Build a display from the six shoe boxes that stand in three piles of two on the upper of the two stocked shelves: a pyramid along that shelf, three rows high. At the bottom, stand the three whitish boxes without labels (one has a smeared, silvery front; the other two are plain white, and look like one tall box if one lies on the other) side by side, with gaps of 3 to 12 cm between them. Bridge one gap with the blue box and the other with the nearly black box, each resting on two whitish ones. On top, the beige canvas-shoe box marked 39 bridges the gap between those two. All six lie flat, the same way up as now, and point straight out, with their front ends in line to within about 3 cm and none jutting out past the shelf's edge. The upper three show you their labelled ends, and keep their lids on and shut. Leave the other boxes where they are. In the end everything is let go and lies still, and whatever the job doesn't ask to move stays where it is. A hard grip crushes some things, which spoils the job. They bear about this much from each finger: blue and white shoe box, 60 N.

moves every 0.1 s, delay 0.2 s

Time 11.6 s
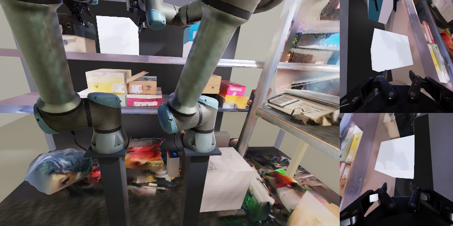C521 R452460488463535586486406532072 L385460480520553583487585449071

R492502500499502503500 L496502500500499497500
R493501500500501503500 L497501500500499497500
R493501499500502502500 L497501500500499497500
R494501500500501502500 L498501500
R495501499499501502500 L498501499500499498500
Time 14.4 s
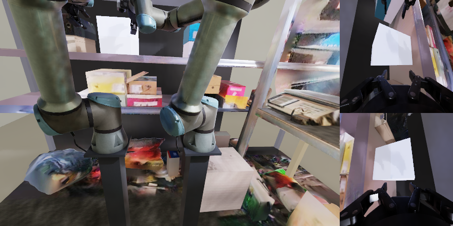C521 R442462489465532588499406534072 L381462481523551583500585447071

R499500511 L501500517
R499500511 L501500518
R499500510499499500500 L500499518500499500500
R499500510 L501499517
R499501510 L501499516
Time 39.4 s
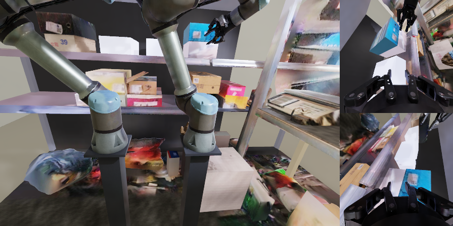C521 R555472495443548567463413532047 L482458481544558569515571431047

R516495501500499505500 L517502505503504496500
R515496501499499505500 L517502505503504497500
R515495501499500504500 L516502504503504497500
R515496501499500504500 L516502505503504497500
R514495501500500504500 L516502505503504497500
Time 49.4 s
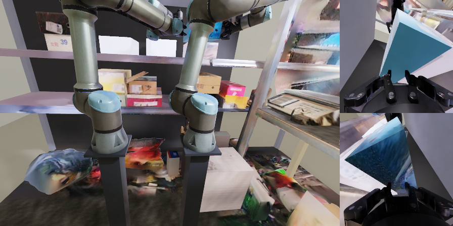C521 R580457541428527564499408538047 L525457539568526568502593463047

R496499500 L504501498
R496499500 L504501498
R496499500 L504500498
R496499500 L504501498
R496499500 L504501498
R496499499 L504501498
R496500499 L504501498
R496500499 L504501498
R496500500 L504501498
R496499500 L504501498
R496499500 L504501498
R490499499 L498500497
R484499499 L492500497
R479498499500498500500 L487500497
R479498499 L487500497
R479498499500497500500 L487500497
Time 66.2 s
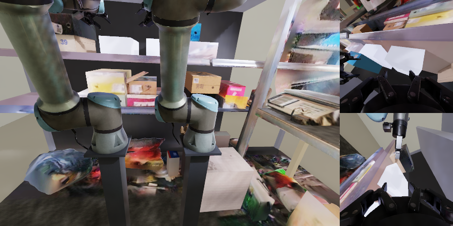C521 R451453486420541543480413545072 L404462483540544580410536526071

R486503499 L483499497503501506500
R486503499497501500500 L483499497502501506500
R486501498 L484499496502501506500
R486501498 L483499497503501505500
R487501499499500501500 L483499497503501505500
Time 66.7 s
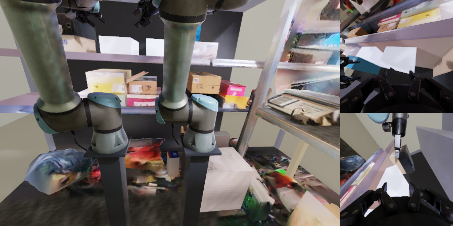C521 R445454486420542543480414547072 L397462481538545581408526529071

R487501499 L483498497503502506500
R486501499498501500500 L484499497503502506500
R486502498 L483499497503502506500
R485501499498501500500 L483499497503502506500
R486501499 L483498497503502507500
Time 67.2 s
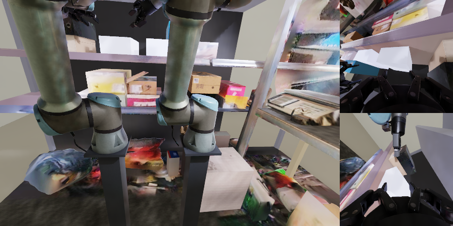C521 R439455485420543543481415549072 L390462480537544582407517532071

R486501499498501501500 L484499497503502506500
R486501499 L484499498503502506500
R486501499498501500500 L483499498503503506500
R485501499 L483499498503503507500
R486501499499502500500 L482499497503503507500
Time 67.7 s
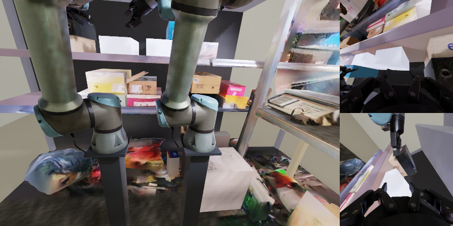C521 R433455484421543543482416552072 L383462479535544582407507536071

R486502499 L484499497503502507500
R486501499499502501500 L483499498503502507500
R485502499 L484499498503503508500
R484501499498501500500 L482499498503503508500
R484501499 L483499498504503508500
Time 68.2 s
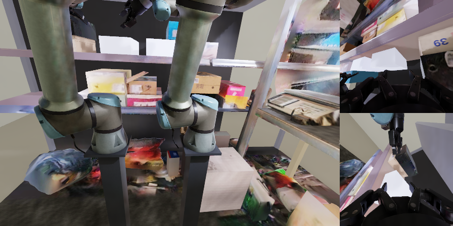C521 R427456484421544544484417553072 L375462478534544583408495540071

R485501499 L483500498503503507500
R485502499500501500500 L484500498503504508500
R485502498499502500500 L483499498503504508500
R484501498 L483499499504503508500
R485501499 L482499499503503508500
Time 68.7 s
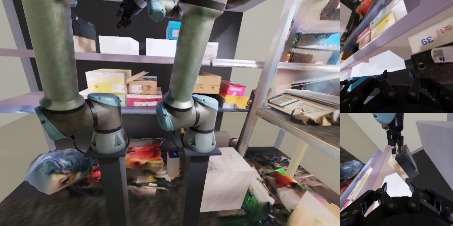C521 R420457483422545544484418555072 L368462477533545583412482544071

R485501499500501501500 L483499498503503508500
R485501499 L483499498503504508500
R484501498499502500500 L483500498503503507500
R484502499 L483500499503503507500
R484502499499502500500 L483500498503503508500
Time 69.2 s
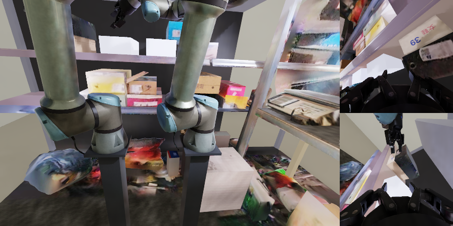C521 R414457482423544546486418556072 L360462476532545584418469548071

R485502499 L483499498503504508500
R485501498 L483499498502504508500
R485501498500501500500 L483500499502503507500
R484502498500502500500 L483500499503503507500
R484502498 L482500499503503507500
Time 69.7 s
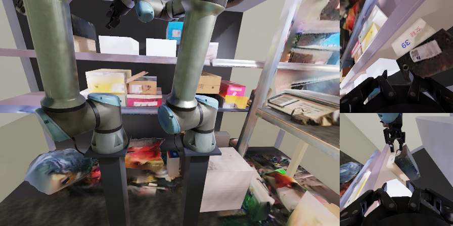C521 R407458482424545547487419557072 L353462475531545584425458551071

R485502498499502500500 L483499498503504508500
R485501499 L483500498502504508500
R485502498 L483500498502504507500
R484502498500501500500 L482500499502503507500
R484502498500502500500 L483500499503503507500
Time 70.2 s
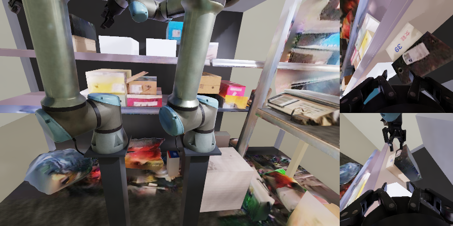C521 R401459481425545549488419557072 L346462475531545584433448553071

R484501498 L483500498503503507500
R485502498499502500500 L483500498502504507500
R485502498 L483500498502504507500
R484502498500502500500 L483500499502504508500
R484502498 L482500498503503508500
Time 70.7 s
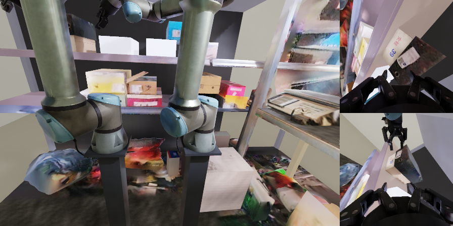C521 R394460480427546550489419558072 L338462474530546584442439554071

R485502497500502500500 L483500499502503507500
R485502498 L483501498502503507500
R485502498499502500500 L483500499502503507500
R484502498 L482501498503503507500
R484502497500502500500 L482501498502504507500
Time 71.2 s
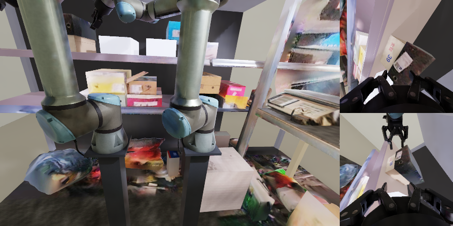C521 R388461479428546552491419558072 L331463474530546584452431555071

R485503497 L483500498502504507500
R485502498500502500500 L483500498502504507500
R485502498500502499500 L483501498503503507500
R483502497 L483501498503504507500
R484503497500502499500 L483500498502503508500
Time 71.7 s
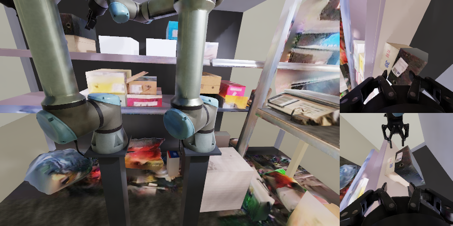C521 R382462478430546554492419559072 L324463473529547583463425555071

R485503498 L483500498502503507500
R485502498500502500500 L483501498502503507500
R485503498 L484501498502504506500
R486502497500502500500 L485500498502503506500
R488502498 L487500498502503506500
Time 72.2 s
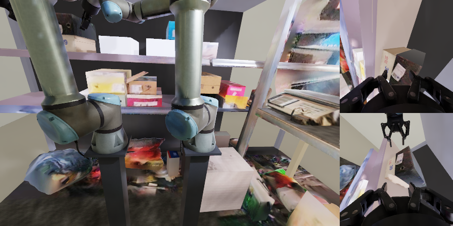C521 R375463477432547556493419559072 L316463472529547584475419554071

R489501498 L488501498502502505500
R490502499500501500500 L489500499501502505500
R490502498 L490500499501502504500
R493502498 L493500499501502503500
R494501499 L493501499
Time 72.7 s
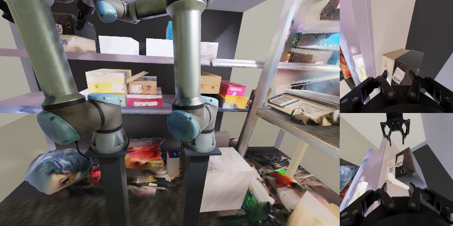C521 R370463476433547558494419559072 L311464472528547584484417553071

R494501499500501500500 L494500499501501502500
R493501499 L492500499501501503500
R493502498 L493500498501501503500
R494502499 L493500498501501502500
R495502499 L495500499501501502500
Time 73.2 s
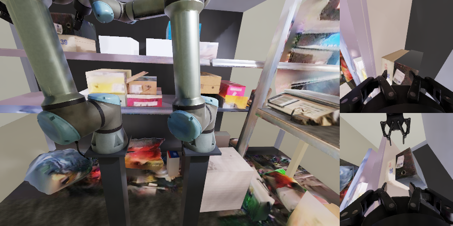C521 R368464476434547559495419558072 L309464471528547584488415552071

R495501499500501500500 L495500499
R495501499 L495500499500501502500
R495501499 L495500499
R496501500 L496500499500501502500
R496501499 L496501499
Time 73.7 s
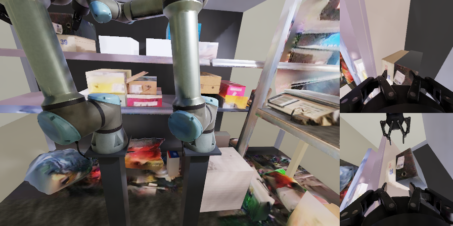C521 R366464475434547559495419558072 L307464471528547583491415551071

R496501499 L496500499501501502500
R497501499 L496500499
R497501499 L496500499
R496501499 L496500499500500501500
R496501499500501500500 L496500499
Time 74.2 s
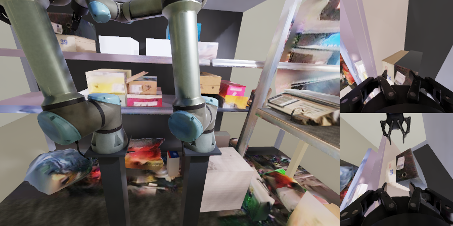C521 R365464475434547559495419558072 L305464471529547583494414551071

R496501500 L497500499501501502500
R496502499 L496500499
R496502499 L496500500
R497501499 L497500500
hold
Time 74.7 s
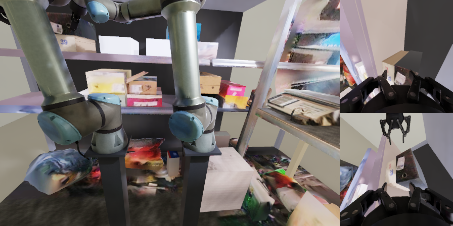C521 R364464475435547560496419558072 L304464471529547583496414550071

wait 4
R498500505500501500500 L498500505
R496500511499502500500 L497500511499501501500
R495500516 L496500516
R495501517499502499500 L496500517
R495501515 L496500516499501499500
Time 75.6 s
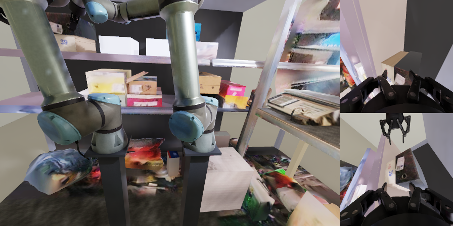C521 R362464477435547560496419559072 L303464473529548583497414550071

R496501515 L498500517
R499501516500501499500 L499500517
R499501517 L500501518
R499500517 L500501517
R499500517501501499500 L501500517
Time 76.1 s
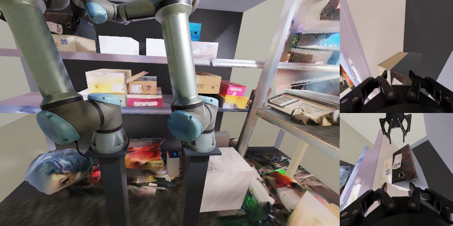C521 R361465484437548561497420559072 L302464480530548582497414551071

R499500517 L501500517
R499501517 L500500518499501500500
R499501516501501499500 L500501517
R499501516 L500500517
R499501517 L501501517
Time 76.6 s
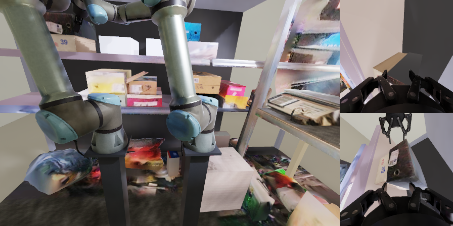C521 R360464491438548562497419559072 L302464487530549582497414552071

R499500518 L500501518
R498501517501501500500 L501501517
R498500517 L500500517
R498501518 L501500517499500500500
R499500518500501499500 L500500518
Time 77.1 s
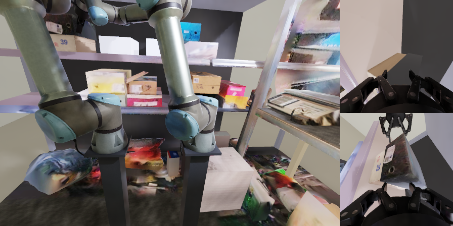C521 R359464498439547564497418558072 L302464495530549582497415552071

R499501516 L501500517
R499500516 L500500517
R499501517501500499500 L501500517
R499501518 L500501517499500500500
R499501517 L501501517
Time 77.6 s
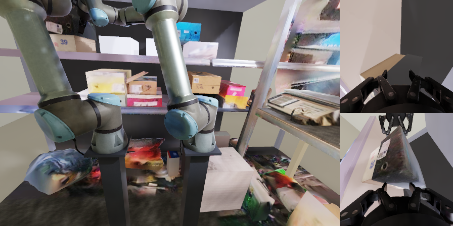C521 R358464505440547565497418557072 L302464502530550581497415553071

R499500517501501500500 L500500516
R499501515 L501500516
R499501514 L500500514
R500500513 L500501513
R499501512 L500500511
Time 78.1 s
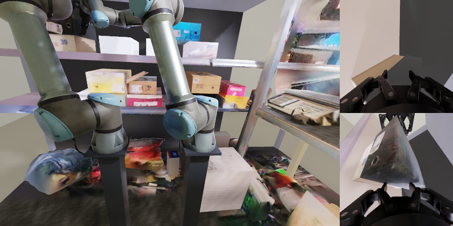C521 R357464512441547566497417556072 L302464509530550581497415553071

R500501509 L501500509499501500500
R500501508501501499500 L501500508
R500500508 L500501508
R500500509 L500501508
R499501507 L500500508
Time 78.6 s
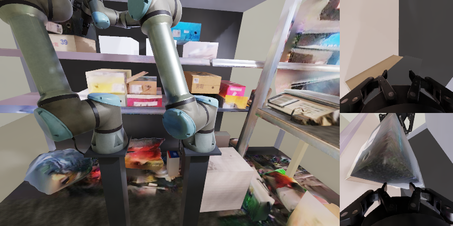C521 R357464516441546566497417556072 L302464513531551580498416554071

R500501507 L500500507
R500501506 L500500506
R501501506 L500500505
R500501505 L501500505
R500501505 L501501505
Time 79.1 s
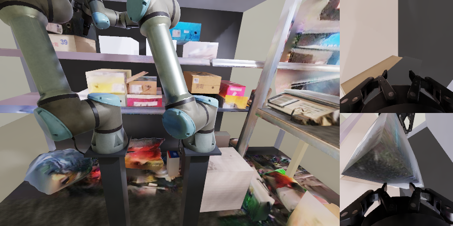C521 R357464519442546567497417555072 L302464516531551580498416554071

R500500503 L501501504
R500501502 L501501503
R499501501500500499500 L502500502
R498501501 L503500501
R497501500500501498500 L503500501
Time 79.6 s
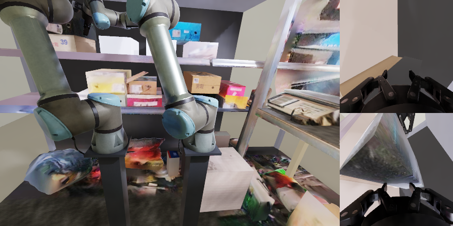C521 R356464520442546567497417555072 L302464517531551580498416554071

R497501500 L504499500
R498501500 L503499501
R498501499 L503499500
R497501498 L503498501
R497502498 L504498501
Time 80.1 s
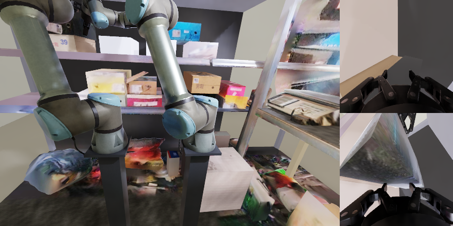C521 R356464521443547567497417555072 L303464517531551580497416554071

R497502498 L504498501500501501500
R498502498 L503499501
R497502498 L503498501
R497501498 L503498502
R497501498 L503497501
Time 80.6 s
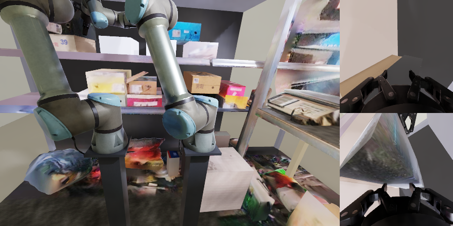C521 R355464520443547568497417555072 L304464517531551580498416554071

R498500498 L503497502
R498501498 L503497502
R498501498 L503497502
R498501498 L503498502
R498501498 L503498502
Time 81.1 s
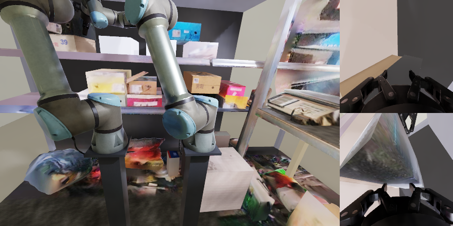C521 R355464520444547568497417555072 L304464517531551580498416554071

R498501498 L503498502
R498501498 L503498502
R498501498 L503498502
R498501498 L503498502
R498501498 L503498502
R498501498 L503498502
R498501498 L503498502
R498501498 L503498502
R497501497500498500500 L503498502
R497501497 L504498502
R497500497 L504497502
R498498497 L504496502
R498492497 L505489502
R498487497500500500500 L504484502
R498483497 L504480502
